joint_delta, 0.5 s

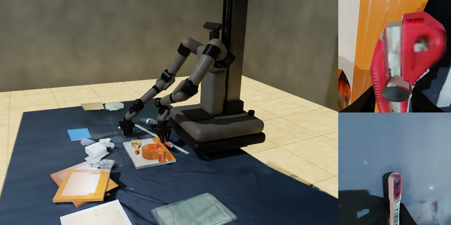R joints -23 19 -34 -54 -54 18 -49, 509 -264 15, 18 -15 -97, 98 -1 19, 8. L joints -37 2 -84 -69 30 80 -9, 310 20 61, -7 26 -96, -96 -27 0, 31. Camera 871 1637 880, -32 -88 -34, -94 34 0

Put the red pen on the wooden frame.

R500502498497502502500492 L459292407778416388304469
